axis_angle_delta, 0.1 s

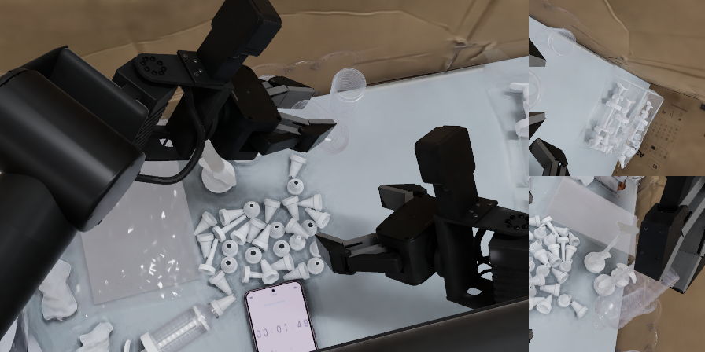R 271 -73 147, 48 57 -67, 40 -82 -41, 99. L 378 -54 206, 0 -79 -61, -93 -23 29, 40. Camera 160 45 921, 22 -5 -97, -22 -98 0

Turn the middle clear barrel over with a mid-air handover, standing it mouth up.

right position: -0.6 1.4 -1.5; rotation: -0.90 -0.19 0.39 9.0; gripper: 10.0
left position: 0.4 -1.1 -0.3; rotation: 0.82 -0.42 -0.39 10.2; gripper: 3.4
